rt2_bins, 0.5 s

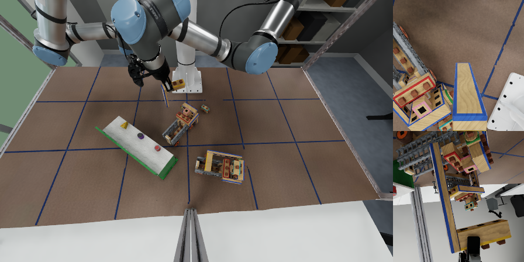R 321 -153 406, 81 54 -25, -49 84 22, 30. L 414 -80 369, -29 15 -95, -91 -36 22, 32. Camera 857 1 809, -41 7 -91, 6 100 5

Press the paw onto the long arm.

0 128 128 128 128 129 128 167 121 126 136 144 138 139 255
